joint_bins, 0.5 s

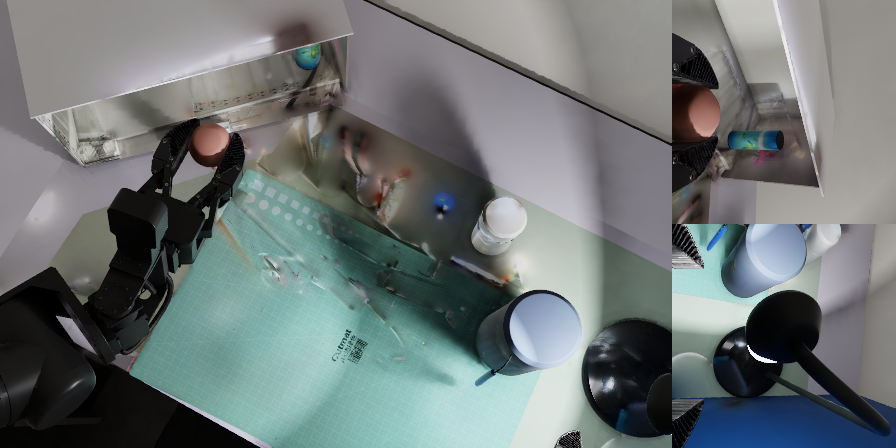R joints 37 -10 -7 -158 -15 82 -4, 260 -243 193, 54 4 -84, 11 -99 3, 105. L joints 21 31 -27 -86 24 -26 31, 376 300 105, 95 14 -27, 13 -99 -5, 43. Camera 164 22 941, 22 12 -97, 47 -88 0

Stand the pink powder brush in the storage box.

128 128 128 128 128 128 128 255 110 123 129 140 132 137 123 0
